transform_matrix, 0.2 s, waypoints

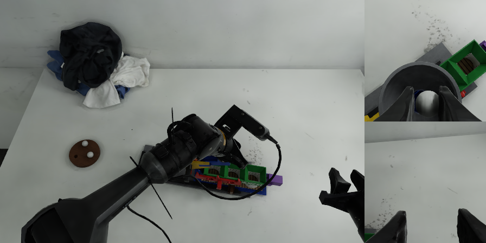R 234 -324 262, 90 -12 -42, -12 -99 2, 36. L 333 -94 216, 38 -42 -82, -74 -67 0, 18. Camera 18 25 774, 57 0 -82, 0 -100 0
right matrix: 0.419 -0.121 0.900 0.234 -0.036 -0.993 -0.116 -0.324 0.907 0.016 -0.421 0.262; gripper: 0.036
left matrix: 0.556 -0.738 0.383 0.333 -0.609 -0.675 -0.417 -0.094 0.566 -0.002 -0.825 0.216; gripper: 0.018

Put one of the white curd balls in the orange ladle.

right matrix: 0.420 -0.116 0.900 0.234 -0.036 -0.993 -0.111 -0.325 0.907 0.014 -0.421 0.262; gripper: 0.037
left matrix: 0.549 -0.739 0.390 0.333 -0.603 -0.674 -0.428 -0.096 0.579 0.000 -0.816 0.223; gripper: 0.006
